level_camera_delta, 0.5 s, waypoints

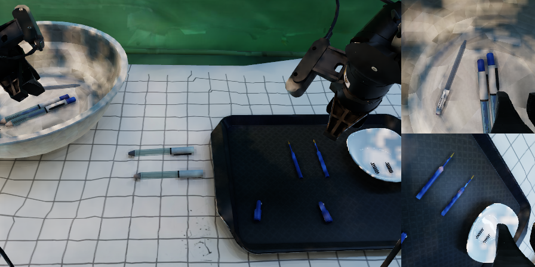R 250 366 392, 27 85 45, 56 -52 64, 25. L -303 416 501, 25 87 42, 51 25 -82, 22. Camera 518, 2 74 67, 100 -3 0

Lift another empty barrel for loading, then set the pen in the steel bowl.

R539535487487533520501 L620438428500520494534
